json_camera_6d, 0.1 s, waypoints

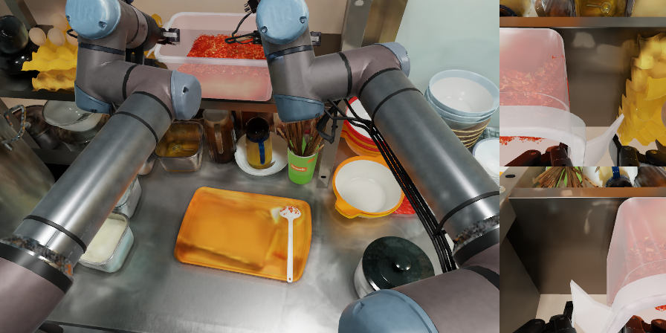R 87 -281 809, 13 -21 97, -99 -7 12, 44. L -208 -304 850, 13 -22 97, -99 -8 12, 45. Camera 957, -5 -60 -80
{"right": {"position": [0.087, -0.281, 0.809], "rotation": [-0.046, 0.975, 0.218, -0.990, -0.074, 0.122], "gripper": 0.044}, "left": {"position": [-0.208, -0.304, 0.850], "rotation": [-0.048, 0.973, 0.225, -0.990, -0.076, 0.116], "gripper": 0.045}}

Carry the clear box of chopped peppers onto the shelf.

{"right": {"position": [0.088, -0.294, 0.817], "rotation": [-0.049, 0.973, 0.225, -0.990, -0.077, 0.118], "gripper": 0.005}, "left": {"position": [-0.205, -0.315, 0.860], "rotation": [-0.051, 0.973, 0.223, -0.990, -0.079, 0.117], "gripper": 0.005}}
